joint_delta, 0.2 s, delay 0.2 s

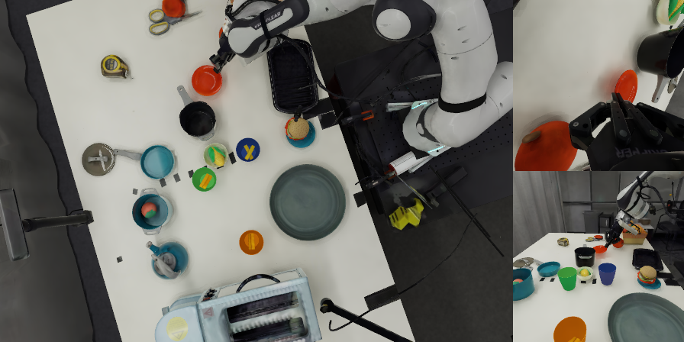R joints -70 51 31 -102 24 156 -8, 563 -410 55, 49 23 -84, 75 37 54, 6. Camera 586 53 1369, -3 -8 -100, -95 32 0

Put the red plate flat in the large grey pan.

R490477503478502486501494
